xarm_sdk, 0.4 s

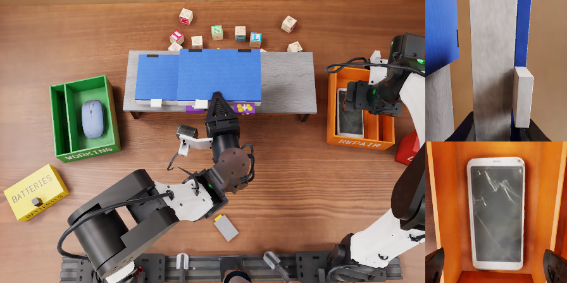R 373 -332 92, 20 3 -98, -14 -99 -6, 77. L 348 22 194, 99 15 -1, 0 2 100, 31. Camera 24 27 902, 31 1 -95, -2 -100 -2
right.set_servo_cartesian([372.9, -331.5, 91.7, -176.6, -11.4, -8.6])
right.set_gripper_position(692)
left.set_servo_cartesian([347.9, 21.9, 193.7, 90.4, 0.8, 98.6])
left.set_gripper_position(282)

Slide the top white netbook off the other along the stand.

right.set_servo_cartesian([373.0, -331.5, 91.5, -176.6, -11.4, -8.5])
right.set_gripper_position(688)
left.set_servo_cartesian([349.0, -38.8, 169.6, 90.9, -0.2, 98.9])
left.set_gripper_position(0)
